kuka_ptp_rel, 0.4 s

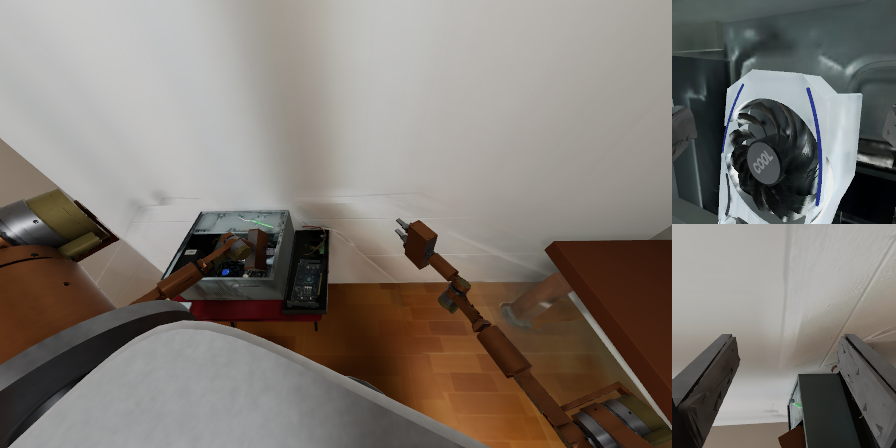R joints 135 -96 -118 -48 137 14 -29, 705 40 277, 64 76 -10, -4 -10 -99, 44. L joints 84 83 -86 -89 -12 61 51, 511 539 87, 42 -3 -91, -85 -36 -38, 84. Base. Head 23 49. Camera 114 22 919, 60 28 -75, 38 -92 -4

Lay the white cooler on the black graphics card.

R: GRIP(44.0)
L: PTP_REL {A1 -0.57, A2 0.31, A3 0.11, A4 1.34, A5 0.37, A6 -0.78, A7 -0.11}
